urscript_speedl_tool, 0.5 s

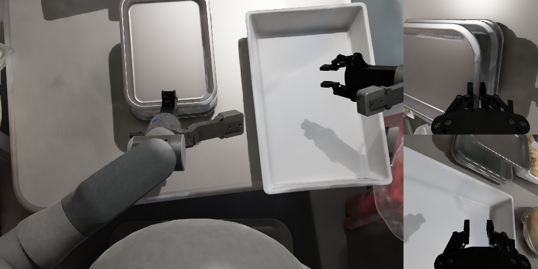R 248 1060 336, -80 55 22, -14 -55 82, 26. L -57 1098 289, 5 84 53, 5 53 -85, 9. Camera 1200, 0 98 20, 100 0 0

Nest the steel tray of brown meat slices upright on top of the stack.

speedl(in_tool([0.000, 0.000, 0.000, 0.00, 0.00, 0.00]), a=5) # right
rq_move(157) # right
speedl(in_tool([0.005, 0.001, 0.003, -0.02, -0.03, 0.05]), a=5) # left
rq_move(255) # left
